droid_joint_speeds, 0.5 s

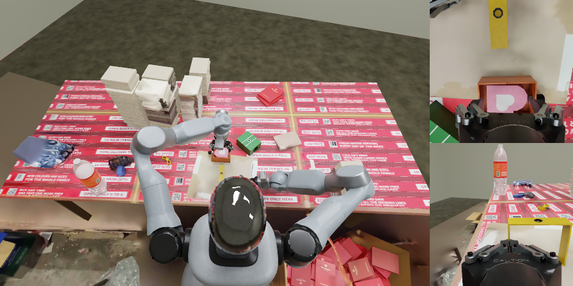R joints -152 -41 77 102 66 31 -23, 362 34 44, 4 96 -26, 100 -4 0, 3. L joints 129 72 -90 -81 1 -34 59, 549 40 75, 12 -1 -99, 9 100 0, 80. Camera -154 36 1192, 56 3 -83, 3 -100 -2

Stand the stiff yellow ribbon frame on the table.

[0.00, 0.00, 0.00, 0.00, 0.00, 0.01, 0.00, 0.82, 0.00, 0.00, 0.00, 0.00, 0.00, 0.00, 0.00, 0.21]
